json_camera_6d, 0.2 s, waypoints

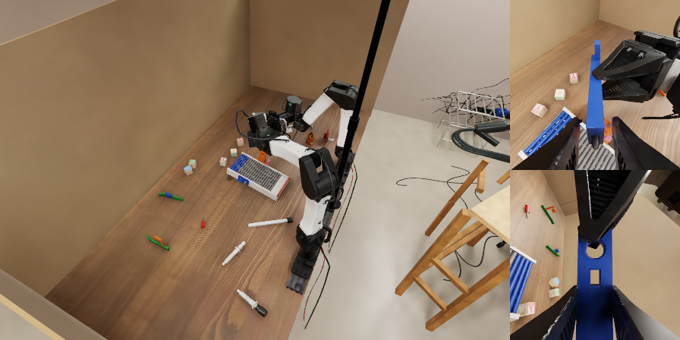R 22 -183 1302, -81 38 -44, -12 -85 -52, 32. L 19 -149 1248, -5 -27 96, 99 -14 1, 29. Camera 1046, 0 -70 -72
{"right": {"position": [0.022, -0.183, 1.302], "rotation": [0.568, 0.369, -0.736, -0.118, -0.848, -0.516], "gripper": 0.032}, "left": {"position": [0.019, -0.149, 1.248], "rotation": [-0.132, -0.954, -0.271, 0.990, -0.141, 0.012], "gripper": 0.029}}

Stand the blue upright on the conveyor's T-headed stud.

{"right": {"position": [0.022, -0.183, 1.302], "rotation": [0.568, 0.368, -0.736, -0.119, -0.848, -0.516], "gripper": 0.000}, "left": {"position": [0.018, -0.150, 1.248], "rotation": [-0.134, -0.953, -0.271, 0.990, -0.143, 0.014], "gripper": 0.029}}
